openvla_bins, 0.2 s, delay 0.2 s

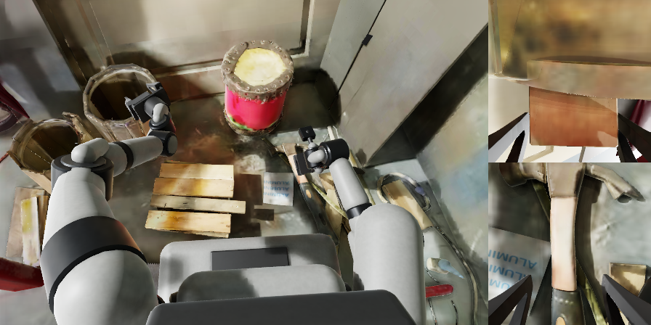R 209 6 987, -8 13 99, 97 -23 11, 60. L -322 -211 891, -67 -52 53, -73 61 -31, 72. Camera 990, 0 -45 -89

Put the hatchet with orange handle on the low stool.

127 133 154 128 128 128 172 135 145 113 108 130 131 208
